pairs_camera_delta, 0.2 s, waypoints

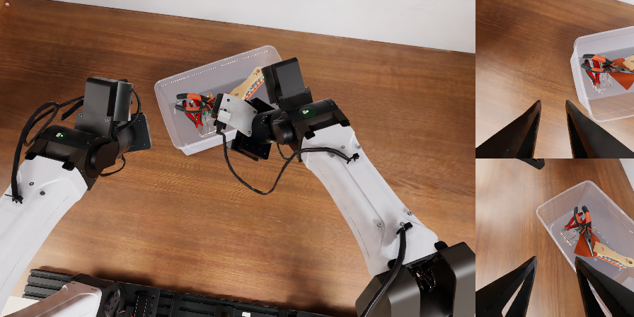R -9 -52 637, -59 4 80, 25 -94 23, 57. L -222 -62 640, -9 -22 97, 99 -16 5, 37. Camera 750, 0 -28 -96

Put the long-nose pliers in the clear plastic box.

R: position x=+25 y=+36 z=-24 rotation rx=-2.7 ry=-0.5 rz=+5.3 grip=+1 | L: position x=+0 y=+0 z=+0 rotation rx=-0.1 ry=+0.1 rz=+0.0 grip=+1
